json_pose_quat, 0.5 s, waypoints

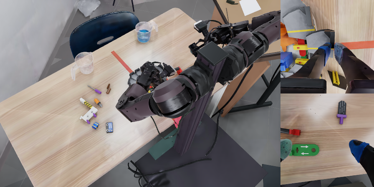R 259 -272 173, 50 -11 -86, -4 -99 10, 93. L 225 -16 71, -5 -34 -94, -100 6 4, 6. Camera -261 462 1105, 43 -31 -85, -59 -81 0
{"right": {"position": [0.259, -0.272, 0.173], "rotation": [0.052, 0.964, -0.008, 0.262], "gripper": 0.093}, "left": {"position": [0.225, -0.016, 0.071], "rotation": [0.138, 0.679, -0.713, 0.107], "gripper": 0.006}}

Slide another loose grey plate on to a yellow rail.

{"right": {"position": [0.258, -0.271, 0.172], "gripper": 0.092}, "left": {"position": [0.233, -0.015, 0.070], "rotation": [0.137, 0.680, -0.712, 0.106], "gripper": 0.000}}
